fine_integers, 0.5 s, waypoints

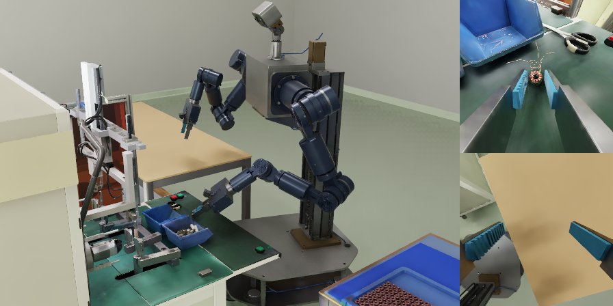R 379 -423 120, 30 2 -95, -1 -100 -2, 92. L 459 241 19, 78 -18 -60, -23 -97 0, 24. Base. Camera 794 2011 917, -24 -91 -34, -97 26 0
37883,-42300,12021,-30859,128,-4801,9162,45928,24074,1867,27059,-3113,13448,2354,0,0,0

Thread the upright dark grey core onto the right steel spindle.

37902,-42285,12029,-30852,120,-4808,9162,45665,24030,3219,27065,-3127,13431,2233,-15,4,-5
